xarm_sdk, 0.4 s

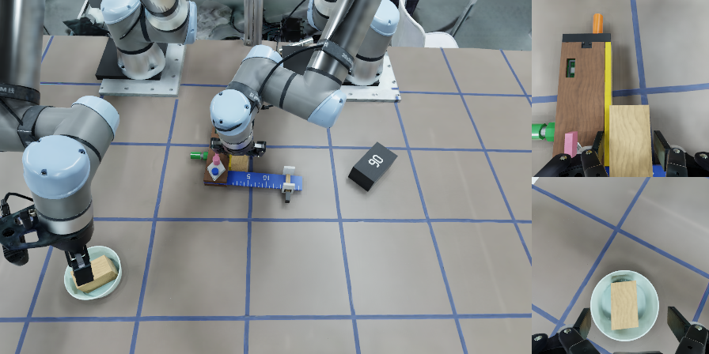R 696 -349 131, 16 -28 -95, -86 -51 0, 87. L 377 -32 49, -32 2 -95, 7 100 0, 59. Camera 891 -2 803, -51 5 -86, 1 100 5
right.set_servo_cartesian([695.7, -348.9, 131.3, 179.7, -18.6, -59.5])
right.set_gripper_position(845)
left.set_servo_cartesian([377.0, -32.0, 48.8, 180.0, -18.9, 176.1])
left.set_gripper_position(573)

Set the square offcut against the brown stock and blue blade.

right.set_servo_cartesian([695.6, -348.9, 131.1, 179.7, -18.6, -59.5])
right.set_gripper_position(850)
left.set_servo_cartesian([376.8, -31.5, 106.1, 180.3, -19.1, 176.1])
left.set_gripper_position(850)
